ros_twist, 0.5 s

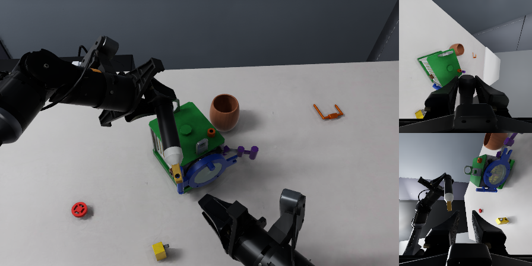R 216 -17 203, 76 62 -21, -12 -18 -98, 28. L 408 58 249, 34 -70 -63, 6 -66 75, 35. Camera -8 16 719, 59 -4 -81, -6 -100 0

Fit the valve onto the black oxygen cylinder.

right_twist: {linear: {x: -0.016, y: -0.004, z: -0.090}, angular: {x: -0.11, y: 0.68, z: -0.01}}
right_gripper: {position: 0.029}
left_twist: {linear: {x: 0.000, y: 0.000, z: 0.004}, angular: {x: -0.01, y: -0.01, z: 0.00}}
left_gripper: {position: 0.000}
